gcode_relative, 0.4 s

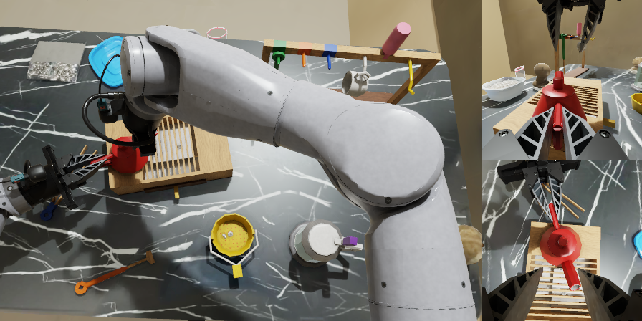R 420 189 190, -3 35 -94, 97 25 6, 39. L 387 275 116, 52 -84 -14, -85 -53 0, 9. Camera 164 3 854, 30 -3 -95, 3 -100 4

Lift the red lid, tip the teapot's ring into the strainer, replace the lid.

T1 G91 G1 X-3.8 Y10.5 Z-0.4 A2.3 B2.5 C-2.2 S40.3
T2 G91 G1 X0.0 Y0.0 Z0.0 A0.0 B0.0 C0.0 S0.0
